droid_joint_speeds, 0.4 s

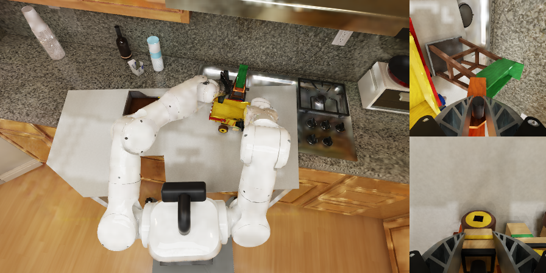R joints -116 88 78 -106 2 -31 -3, 461 -298 90, 27 -8 -96, 24 97 -1, 31. L joints -36 -96 43 -62 109 -11 21, 626 -210 229, 61 -53 -59, 62 -16 77, 12. Camera -117 -39 1085, 48 -3 -88, -3 -100 2

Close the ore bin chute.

[0.00, 0.00, 0.00, 0.00, 0.00, 0.00, 0.00, 1.00, 0.02, -0.03, 0.01, 0.11, 0.01, 0.02, 0.07, 0.88]
